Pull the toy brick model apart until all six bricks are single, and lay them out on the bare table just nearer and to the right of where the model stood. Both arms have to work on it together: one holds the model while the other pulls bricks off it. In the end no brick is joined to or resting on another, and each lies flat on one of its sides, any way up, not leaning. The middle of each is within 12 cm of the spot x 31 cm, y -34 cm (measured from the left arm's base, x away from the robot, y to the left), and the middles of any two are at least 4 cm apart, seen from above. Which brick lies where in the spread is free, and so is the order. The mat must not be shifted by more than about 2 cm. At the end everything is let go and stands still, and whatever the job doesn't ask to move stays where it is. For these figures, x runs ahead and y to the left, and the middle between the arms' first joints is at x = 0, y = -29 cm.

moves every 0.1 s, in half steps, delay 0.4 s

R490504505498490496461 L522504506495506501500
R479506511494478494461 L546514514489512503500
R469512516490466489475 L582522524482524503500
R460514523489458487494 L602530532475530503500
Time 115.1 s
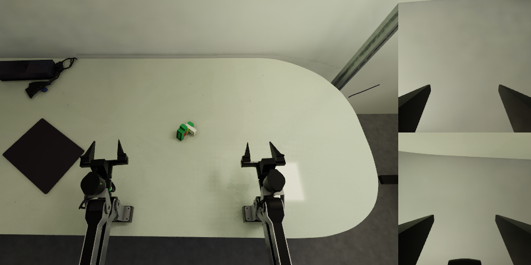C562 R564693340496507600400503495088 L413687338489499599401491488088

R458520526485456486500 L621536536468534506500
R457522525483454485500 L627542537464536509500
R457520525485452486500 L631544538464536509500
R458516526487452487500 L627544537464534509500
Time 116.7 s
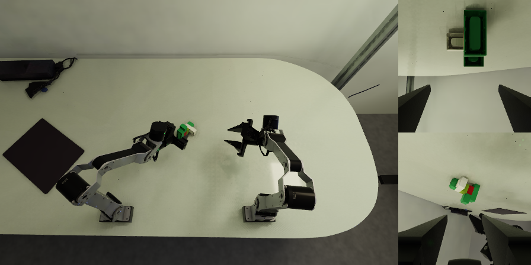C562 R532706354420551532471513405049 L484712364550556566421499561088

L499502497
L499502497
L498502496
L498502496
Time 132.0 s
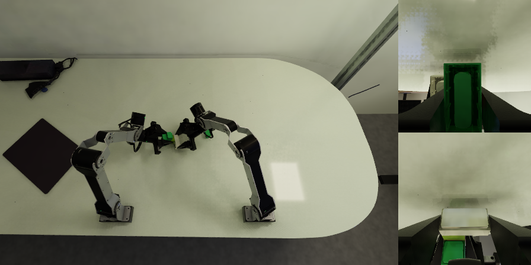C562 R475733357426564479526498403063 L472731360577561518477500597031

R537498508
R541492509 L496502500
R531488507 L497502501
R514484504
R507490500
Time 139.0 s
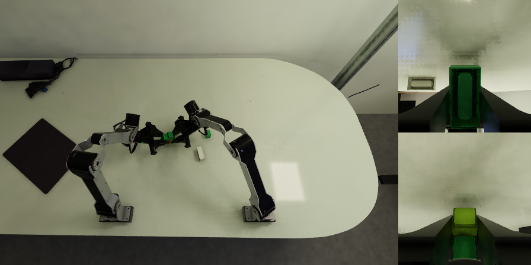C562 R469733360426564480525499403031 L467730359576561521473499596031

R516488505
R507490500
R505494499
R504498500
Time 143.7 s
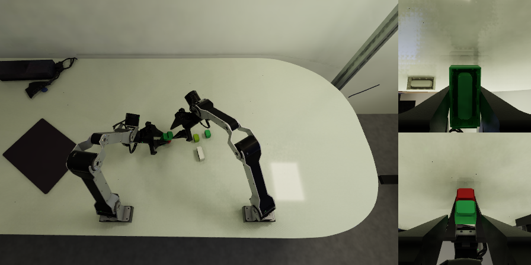C562 R470720362428566480526499403048 L466730360576561522473499596031

hold
hold
R500498500500500500470
R499498502500500500470
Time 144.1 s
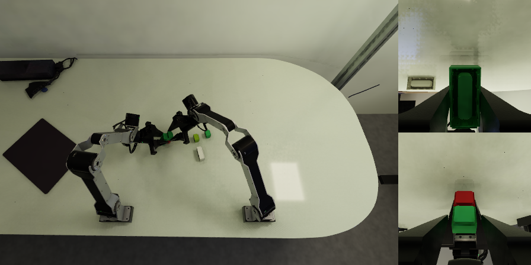C562 R467723360426565480526499403048 L466730360576561522473499596031

R499498502500500500482
R500500500500500500488
R500500500500500500488
R500500500500500500488
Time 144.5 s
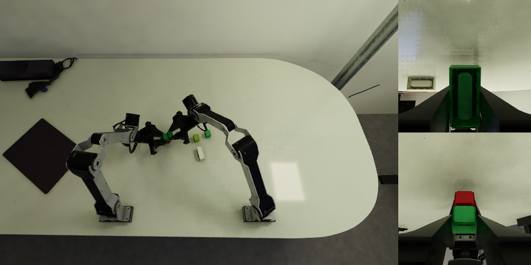C562 R467723360426565480526499403033 L466730360576561522473499596031

L499500502500500500514
L499500502500500500509
L500500500500500500505
hold
hold
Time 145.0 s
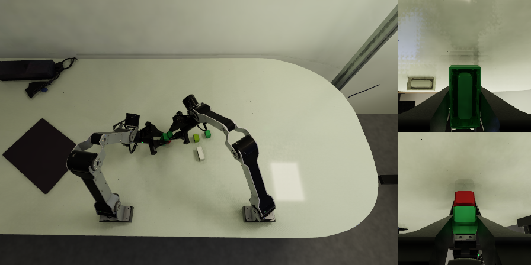C562 R467723360426565480526499403031 L466730360576561522473499596032

hold
L490492497501500494500
L483484494503500488500
L479484496503498488500
L483490497501498491500
L490496497502500497478
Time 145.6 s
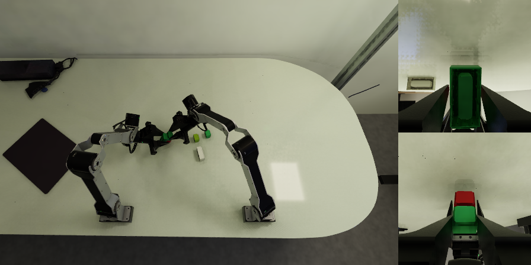C562 R467723360426565480526499403031 L466729360577560522473499596040

L497500498501500498478
L498500499501500498487
L498500499500500500487
L498500499500500500487
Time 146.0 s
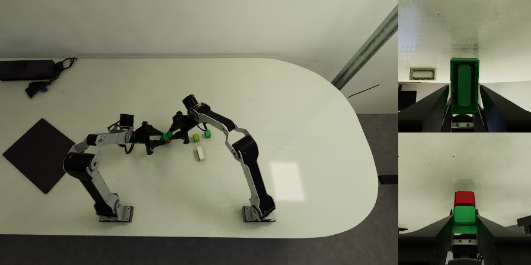C562 R467723360426565480526499403031 L464726359581555523473500596036

R504502500
R510504503
R518506504
R526510504
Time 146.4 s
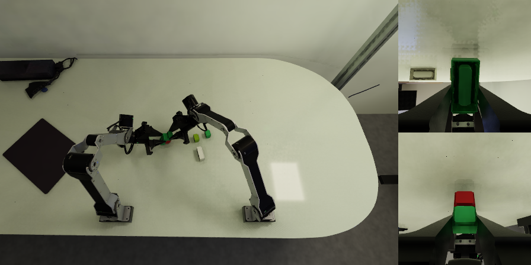C562 R467723360426565480526499403031 L463726359581554523473499596032

R535510507
R540510511
R531502507
R515498502
R507496500
R504498498
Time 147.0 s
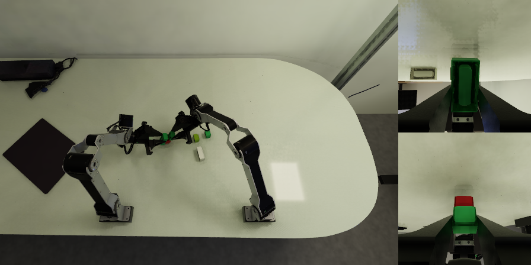C562 R471724361426564479526499403031 L463726359581554523473499596032

R502498497
hold
hold
hold
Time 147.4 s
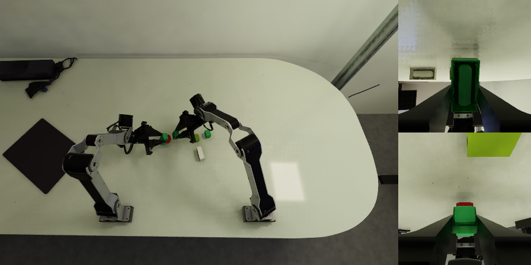C562 R474724363426565480525499403031 L463726359581554524473499596032

hold
hold
hold
hold
hold
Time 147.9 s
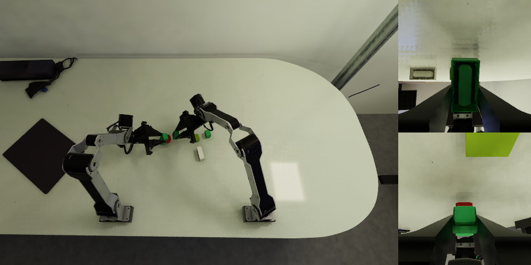C562 R475724362426565480525499403031 L463726359581554524473499596032

R525500497500500496490
R551500493502500489490
R581500491503502483490
R599502488505502480490
R605502484505502477490
R605502482503502476490
R603502481504502479490
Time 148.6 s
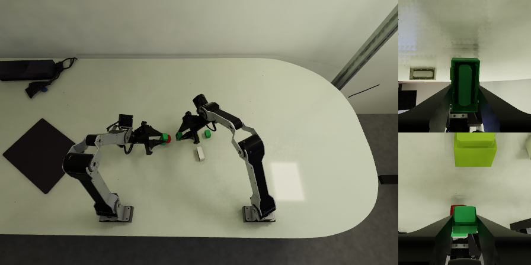C562 R481724361429568479527499404031 L463726359581554524473499596032

R605504482504502479490
R583526487503502480490
R557546490503502483490
R530552493502500485490
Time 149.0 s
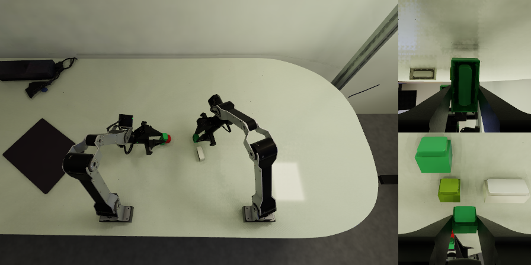C562 R501724358441579483527499404031 L463726359581554524473499596032

R513548494502500489490
R504534500
R501524498
R499514502501500498519
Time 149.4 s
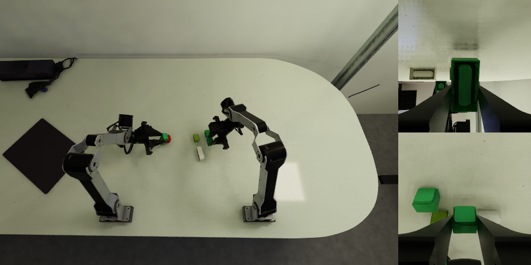C562 R517729356451586486525498403031 L463726359581554524473499596032

R499508502501500498519
R499504502501500498512
R499504502
R499504502
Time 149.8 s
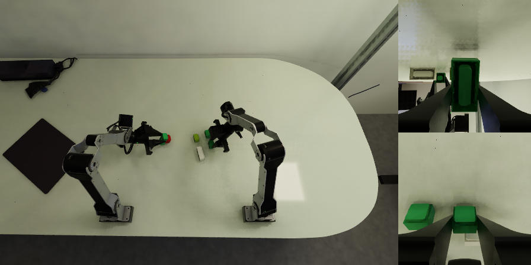C562 R518735355454588486526498403033 L463726359581554524473499596032

R499504502
R501502503
R500502504
hold
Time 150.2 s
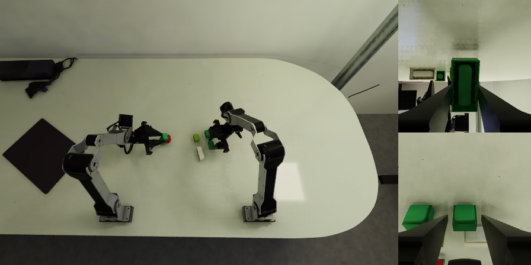C562 R518735355455588486526498403047 L463726359581554524473499596032

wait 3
R496476500
R493450500
R459434506499500509500
R426434514499500518500
R399458516495498523500
R393480519495500523500
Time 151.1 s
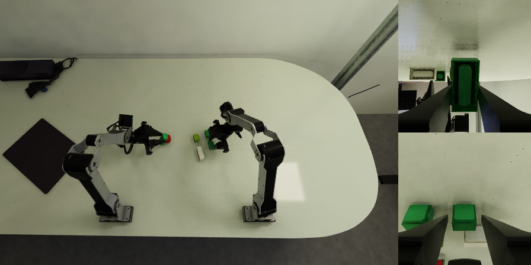C562 R518734355455588486526497403047 L463726359581554524473499596032

R393494519495500520500
R390492520496498521500
R389496521496498521500
R388500519496500521500
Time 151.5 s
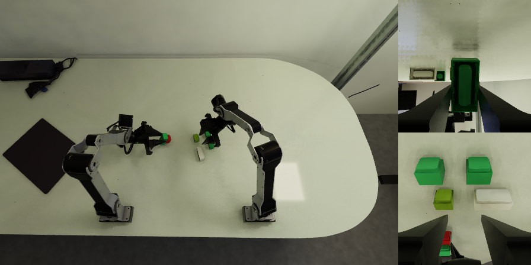C562 R503724357446583484525498403047 L463726359581554524473499596032

R406516508497500520500
R421526499499498518500
R445530495497498512500
R459528494498498511500
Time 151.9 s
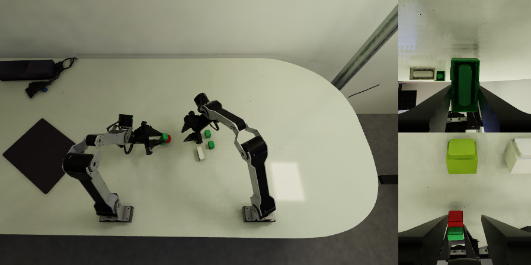C562 R481723360435574482524497403047 L463726359581554524473499596032

R473518495498500508500
R484512495
R493506496
R498502496
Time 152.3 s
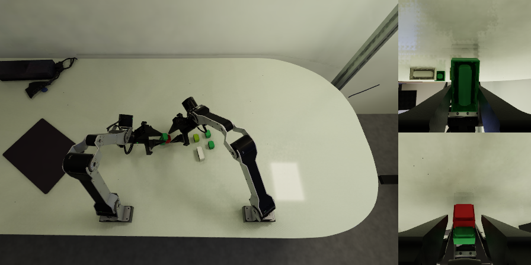C562 R467728361428566481525499403047 L463726359581554524473499596032

hold
hold
R499500497500500500470
R499500497500500500470
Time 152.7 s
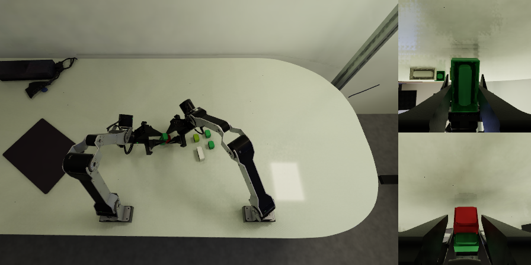C562 R464730360426565481525499403047 L463726359581554524473499596032

R499500497500500500483
R500498500500500500488
R500498500500500500488
R500498500500500500488
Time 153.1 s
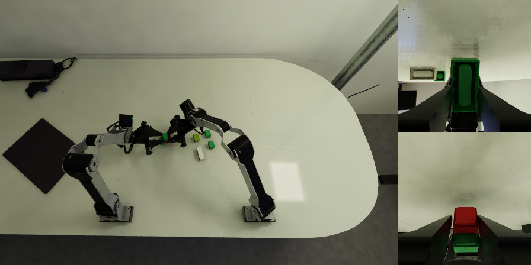C562 R464730360426565480525499403033 L463726359581554524473499596032

R504500500
R509502501
R518506504
R527510505
R534502509
R539496512
R539496512 L495502504
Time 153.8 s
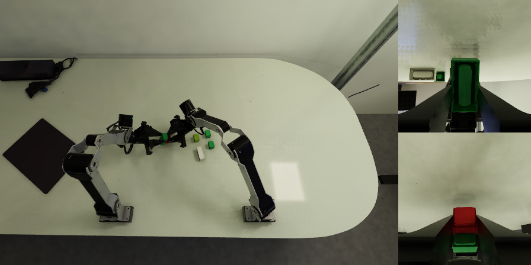C562 R464730360426564480525499403031 L463726359581554524473499596032

R526488511
R509490501
R502494497
R501496498
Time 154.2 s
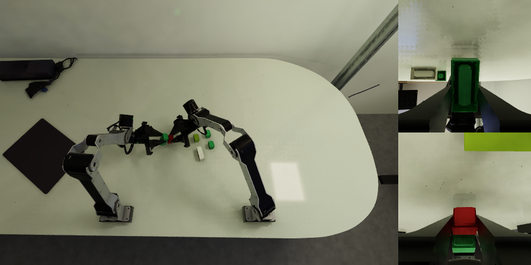C562 R469731361426564480525499403031 L463726359581554523473499596032

hold
hold
hold
hold
